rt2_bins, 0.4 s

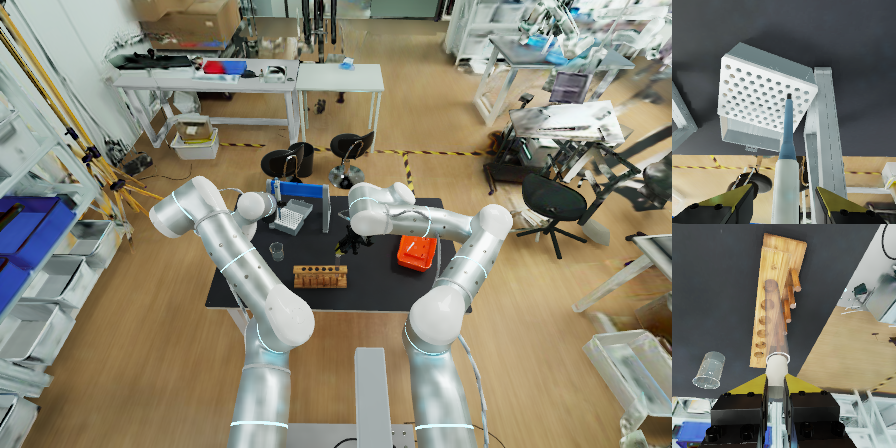R 619 28 237, -10 59 -80, -98 -17 -1, 12. L 905 325 212, 70 -5 -72, 6 100 -1, 39. Camera -80 48 1269, 63 -1 -77, 1 -100 2

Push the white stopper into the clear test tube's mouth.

0 128 128 124 128 128 128 255 128 128 128 128 128 128 134
